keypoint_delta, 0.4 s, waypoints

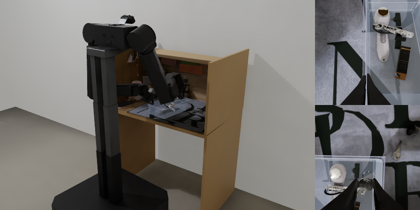R 167 688 2049, 26 93 26, 72 -1 -69, 25. L -36 722 2014, 43 79 45, 72 1 -70, 1. Base. Camera 795, 0 34 94, 100 0 0

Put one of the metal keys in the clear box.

R498565515484512467477510472 L500500500497500503503500497 B500500500
